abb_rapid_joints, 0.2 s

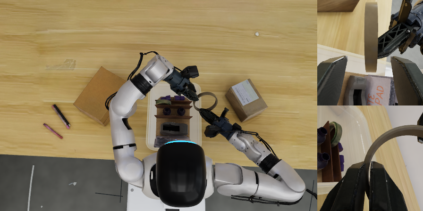R joints 29 -82 5 -44 4 -10 0, 230 -87 184, 64 73 -22, 52 -21 83, 4. L joints -97 27 -65 33 -66 69 -69, 271 -55 243, -28 -71 -65, -86 -11 50, 39. Camera -42 50 1091, 30 2 -95, 3 -100 -1
T_ROB_R: MoveAbsJ [29.0,-82.0,5.0,-43.8,4.4,-9.7,0.3], vmax, fine, tool0;
T_ROB_R: g_MoveTo 3.8;
T_ROB_L: MoveAbsJ [-96.6,27.2,-65.3,33.2,-65.7,69.0,-69.1], vmax, fine, tool0;
T_ROB_L: g_MoveTo 39.2;

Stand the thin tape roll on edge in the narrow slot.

T_ROB_R: g_MoveTo 0.0;
T_ROB_L: MoveAbsJ [-94.6,25.4,-62.5,31.3,-68.2,70.0,-63.0], vmax, fine, tool0;
T_ROB_L: g_MoveTo 40.3;
